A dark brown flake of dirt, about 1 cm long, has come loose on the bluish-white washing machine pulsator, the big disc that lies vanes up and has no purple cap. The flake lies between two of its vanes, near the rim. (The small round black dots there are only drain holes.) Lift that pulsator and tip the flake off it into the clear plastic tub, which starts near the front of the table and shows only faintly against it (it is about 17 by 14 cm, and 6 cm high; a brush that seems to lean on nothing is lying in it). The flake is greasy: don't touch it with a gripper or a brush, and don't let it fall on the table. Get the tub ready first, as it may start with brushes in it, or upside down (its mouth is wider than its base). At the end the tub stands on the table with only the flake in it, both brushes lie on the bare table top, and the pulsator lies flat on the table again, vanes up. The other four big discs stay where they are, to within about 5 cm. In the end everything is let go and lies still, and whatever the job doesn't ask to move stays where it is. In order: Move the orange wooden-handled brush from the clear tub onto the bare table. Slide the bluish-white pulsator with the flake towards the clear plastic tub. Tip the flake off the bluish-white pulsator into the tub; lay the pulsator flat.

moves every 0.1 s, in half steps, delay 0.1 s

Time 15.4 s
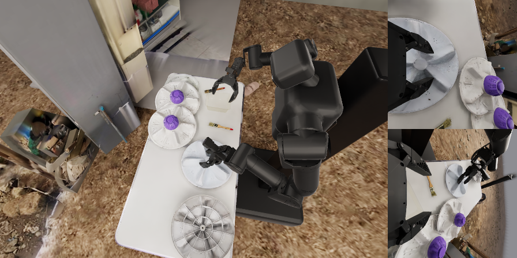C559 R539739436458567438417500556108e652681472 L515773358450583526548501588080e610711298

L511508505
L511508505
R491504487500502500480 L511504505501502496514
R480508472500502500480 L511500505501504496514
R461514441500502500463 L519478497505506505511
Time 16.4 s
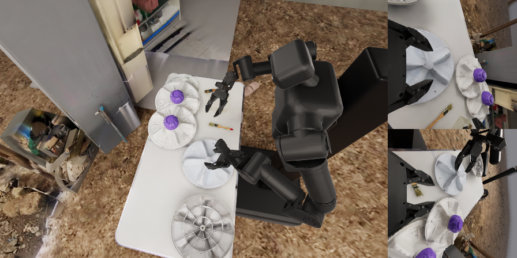C559 R521747413455570444422500563044e632695468 L523758352438568539560508580088e618694273

R424522389500504500465 L546480447479542542485
R424522391500504500476 L543490443474546545489
R427518395498504500476 L537494441474546547485
R436520402498504500487 L538498439472544547489
R452514426500504500495 L535500441472544547485
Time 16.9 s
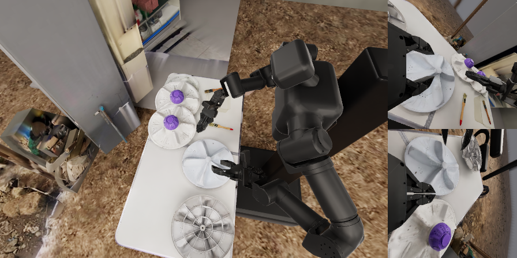C559 R503754388452570448426499567000e612708454 L532752339430548553571552546068e613669249

R470510447 L535504443474544547489
R483504475 L533508440473544549484
R494500490 L534512438472544549488
L532520438472544547483
L530526437474544547488
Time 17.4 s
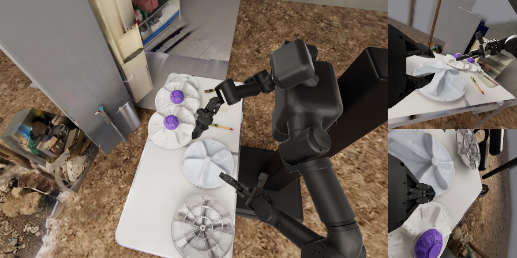C559 R499755382452570448426499567000e605710447 L540753324437531571548588504047e602660242

L524532446476542546488
L519536455477538544493
L506546475484526531500
L494554490489514518500
L488542505496506509500
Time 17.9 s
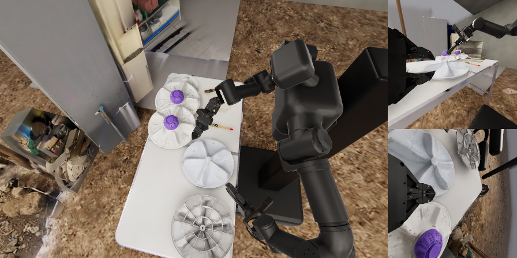C559 R499755382452570448426500568000e605710447 L545763315451527583515596478036e599665243

L485530511
L492514508
Re496496509 L495504503
Re496496509
R501502504
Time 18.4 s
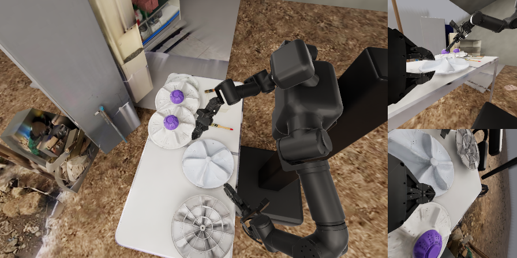C559 R499755381452570448426500568000e605710448 L544767316451526583513597478036e600671245

R501502504
hold
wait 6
R502518500
R502534500
R507562504
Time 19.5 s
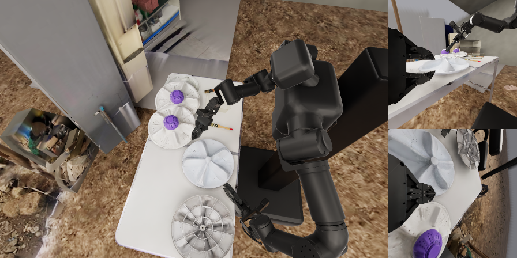C559 R499757382451570447426499567000e605710448 L544767316451526583513597478036e600671246

R507578504
R510574502
R508560500
R509542498
R512536501
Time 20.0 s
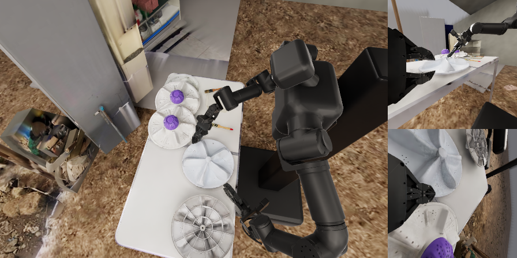C559 R500772383451570448426499567000e608710447 L544767316451526583513597478036e600671246

R514528501
R517530506
R524538510
R530546513501502494500
R532548514502502492500
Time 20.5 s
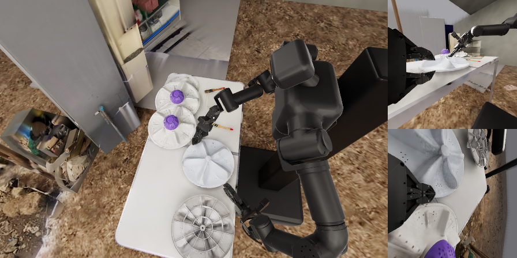C559 R499774382449567446426498567000e609710447 L544767316451526583513597478036e600671246

R534548514504500491500e506496510
R532546514505500489500e504496509
R532546512505500489500
R532546512505500489500
R532546512505500489500
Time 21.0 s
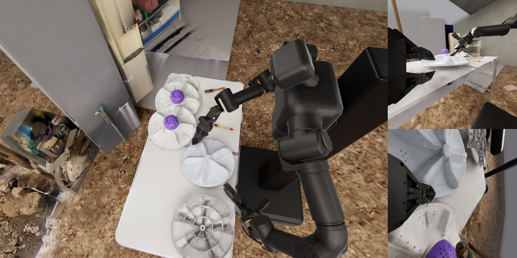C559 R499774383448566446426497567000e610710448 L544767316451526583513597478036e600671246

R532546512505500487500
R532546514505500487500
R532546514505502489500
R532546512505502489500
R532546512505502489500
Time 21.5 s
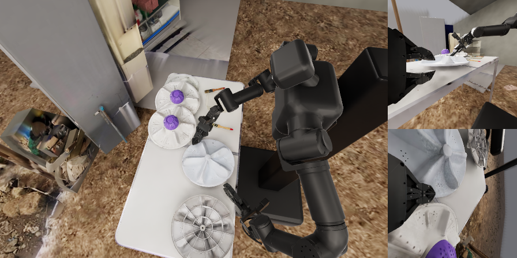C559 R499774383448566446426497567000e610710448 L544767316451526583513597478036e600671246

R532546512505500489500 L495502513502500500500
R532546512505500489500 L487506526506500501500
R532546514507502489500 L480506540506500501500
R532546514507502487500 L472506547
R534546512505502487500 L470502548
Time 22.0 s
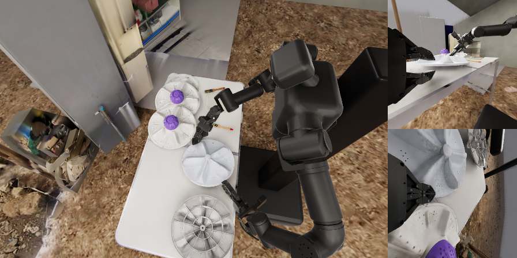C559 R499774383448566446426497567000e610710448 L541769323451524584513597480036e600676248

R532546512505500489500 L472498547
R532546512505500489500 L478496538
R534546514505500489500 L483496529
R528530511505502489500 L490498516504500501464
R524516510505502487500 L496498507504500501464
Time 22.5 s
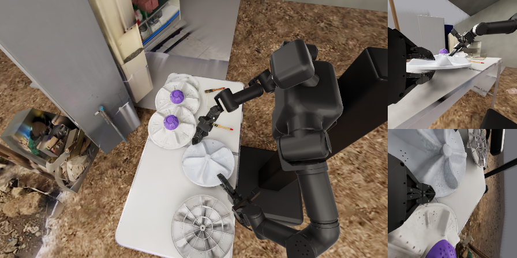C559 R499774383448566446426497567000e610710448 L536769331451524584513597480031e600680250

R516486510505500489500 L500500502500500500475
R504458507504500493500 L496494501501500502487
R506424524 L496494501501498502487
R514404543 L496494501502498500487
R532404570 L497494503
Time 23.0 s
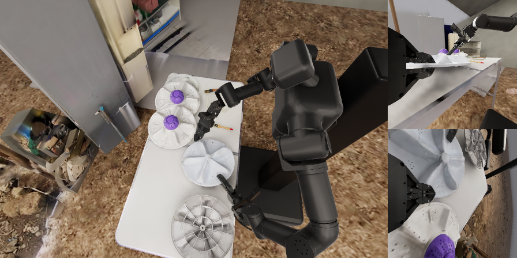C559 R504762388452571448426500568000e611708453 L536770331451524584513597480014e600680251

R544404579 L498494501
R539424569 L498494501
R528444552 L498494501
R517472525 L498494501
R504490509 L498494501
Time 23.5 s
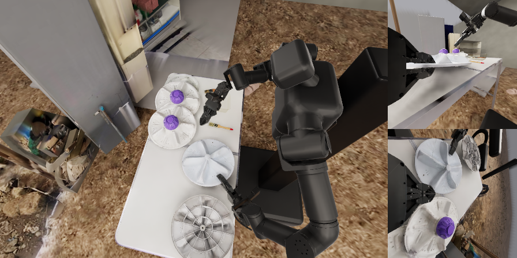C559 R511745402452570448427499568000e618703463 L536770331451524584513597481014e600680251

L498494501
L498496501
hold
R512496517 L498494500503500503490
R520494534 L498488500505500505490
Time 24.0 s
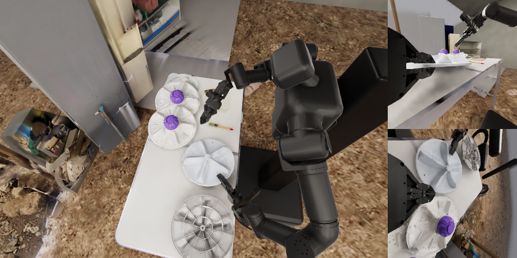C559 R512745403452571448426500568000e620701465 L536769331451522584513597482014e600680251

R539488567 L499478504510500509490
R554482591 L501470506514500510490
R565484613 L502458517514502510490
R570484618 L504448526514504510490
R573488621505502497525 L505440545513508507490
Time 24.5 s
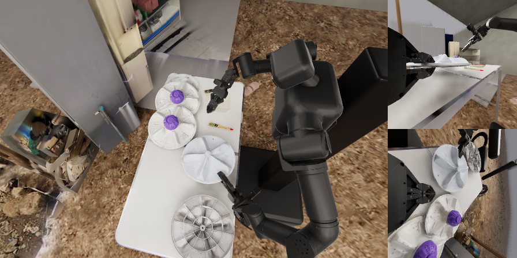C559 R525740425452570447426500567000e638690472 L537760334451508587505600493014e600681251

R573492621505502497525 L507440557507510506490
R575498623503502495540 L504446575505512503490
R574504625506504493540 L501456587503514503490
R572506625505504495540 L495468598503514503490
R573506623505504495540 L489476602505514503490
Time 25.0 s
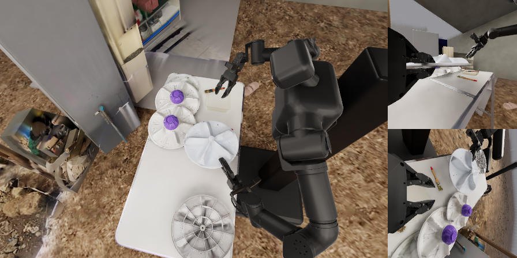C559 R543737453454573448425500566055e656677472 L537749353460505592502600496014e598682252

R571510621506504493540 L482484605503512503490
R565508613505504495540 L476488605501512504490
R547508586505504497526 L475488603499510506490
R533506560505504497514 L473490601496510507490
R516504527 L472490598494508509490
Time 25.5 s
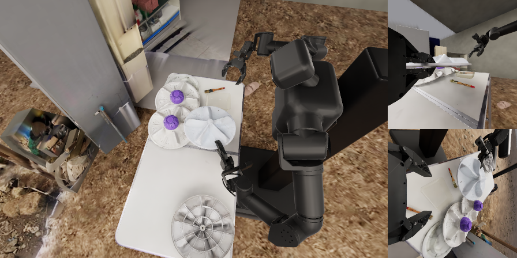C559 R557739477456576452426500567107e663672470 L533748379470506595499600493014e593695262

R508502510 L468490595491508510490
R503502503 L472488582491506510490
L476488572494506509490e480532547
L483490551497504505490
L485492535497502503490
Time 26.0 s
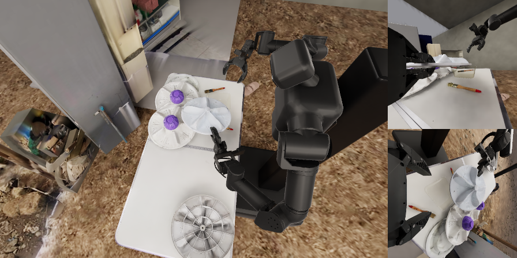C559 R558739478456577453426500568108e663672470 L528747397474512596492599486014e588703272

L490498516
L500496508
L501496504
L499496504
L499496504
L499496504
L500496502
L500496502
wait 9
L501494504497500503490
L503486505492500506490
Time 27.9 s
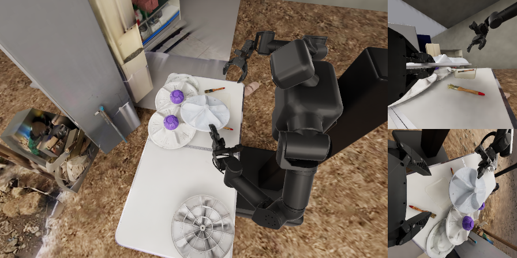C559 R558739478456577453426500568108e663672469 L526746400475513596490598484014e587704275

L506474508483500510490
L510468511478500515490
L509458513480500516490
L511456513480498514490
L511458515482500514490
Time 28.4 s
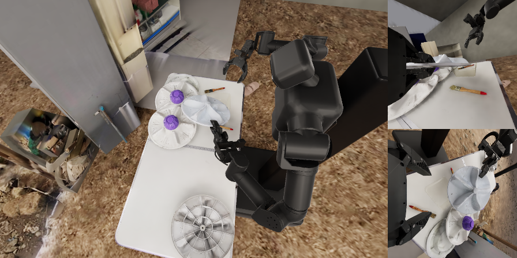C559 R558739478456577453426500568108e663672469 L528738403472527592479592466014e587703273

L512458517483500512490
L512460517482500514490
L514456520484500515490
L515458522485500513490
L513460522485500513490
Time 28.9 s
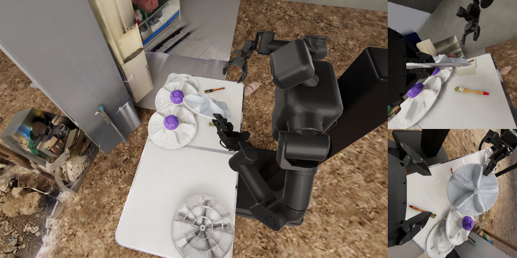C559 R558739478456577453426500568108e663672469 L532729408468539586469582452014e586704274

L510468519487502509490
L507474514490502508490
L501486506495500505490
L500494502
hold
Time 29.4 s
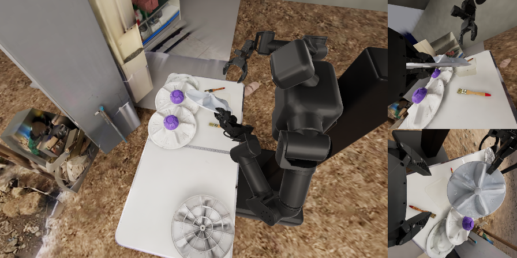C559 R558739478456577453426500568108e663672469 L534724411467543584465577447014e584706278

hold
hold
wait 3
L494512492507498496490
L489522485515498491490
L483548459525498481490
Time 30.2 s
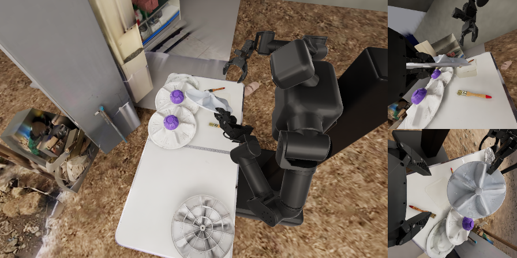C559 R558739478456577453426500568108e663672469 L533725410468539586467581451014e587704275

L479560441535496474490
L484568414530482477490
L496560400528472480490
L521552390525462483490
L531546382520452486490
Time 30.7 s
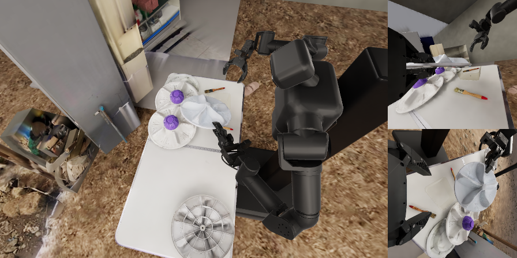C559 R558739478456577453426500568108e663672469 L530735389456516588487596476014e601696266

L545548377517452488490
L547550376515452487490
L543562375514456487490
L544568379515460489490
L537578390510466492490
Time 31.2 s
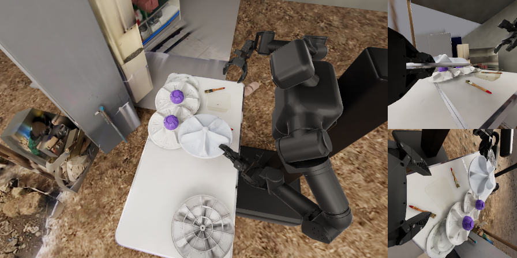C559 R558739478456577453426500568108e663672469 L539747358424507565502600492014e623686265

L535582401506472491490
L525580422500484490490
L521576441496492491490
L511560466498498493490
L505550481497500495490
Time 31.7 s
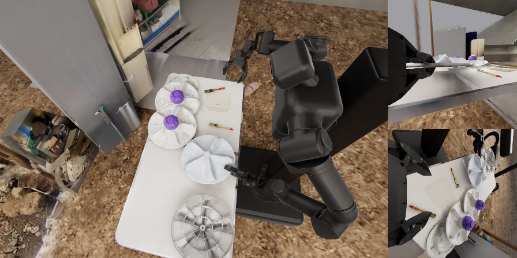C559 R558739478456577453426500568108e663672469 L545766339416513553511599494014e628686268

L500530492
L500518498
L499506504
L499502504
L501500502
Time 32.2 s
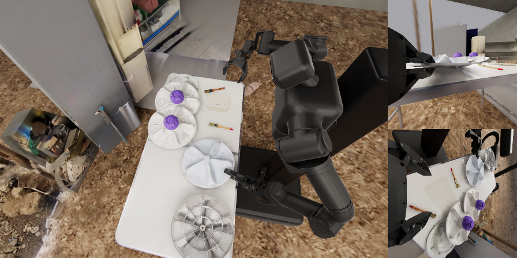C559 R558739478456577453426500568108e663672469 L545770338416514553511599492014e627688270

hold
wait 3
L501502502499500498514
L500502502497500495511
L502502499493500488517
L506506493488500483511
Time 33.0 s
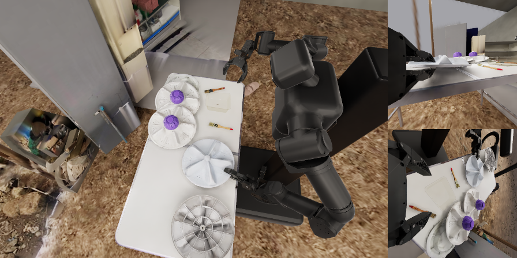C559 R558739478456577453426500568108e663672469 L545770339417519553516598491025e628686268

L513506489483500475508
L520508486480500470500
L531502481487500478500
L539500477493500488500
L544504472494500492500
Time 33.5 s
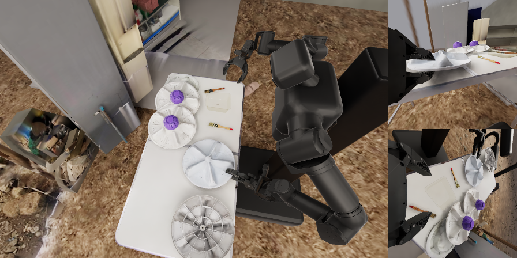C559 R558739478456577453426500568108e663672469 L550771335422539550533592480033e630677262

L543502469
L540478471499500498510
L540456473499500498510
L537426476496500493540
L534408478494500490540
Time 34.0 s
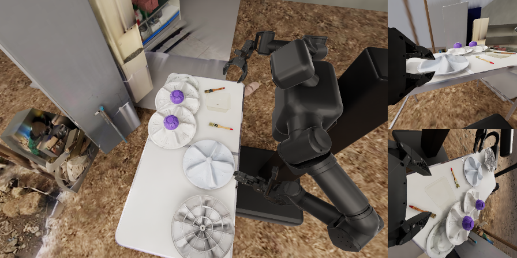C559 R558739478456577453426500568108e663672469 L559761329423541549535591478050e631666257

L529418484494502490540
L526440488494502490540
L515472491496500493529
L509496496497500495518
L503504497499500498507
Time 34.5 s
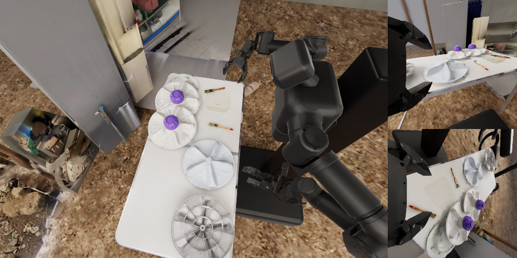C559 R558739478456577453426500568108e663672469 L563748327425546548539589476107e629650250

L503504497
L503506497
L503506497
L503504497
L503504497
L503506497
L503506497
L503504497
L503504497
L503506497
L502506499
L504504499
L504504499
L505506497
L503506497
L502506499
L504506499
L504504499
L505506497
L503506497
L503506497
L503506497
L503506497
L503506497
L505506497
L504504499
hold
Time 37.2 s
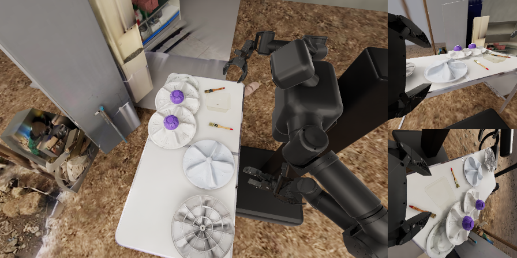C559 R558739478456577453426500568108e663672469 L563748327425547548540588475109e629650250

hold
hold
hold
hold
hold
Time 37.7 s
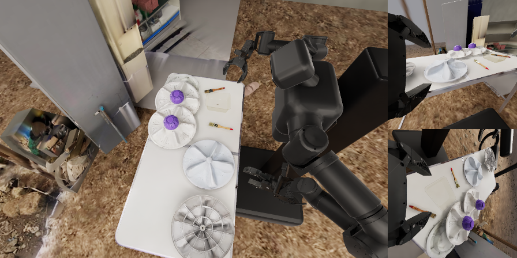C559 R558739478456577453426500568108e663672469 L563748327426547548540588475109e629650250

done
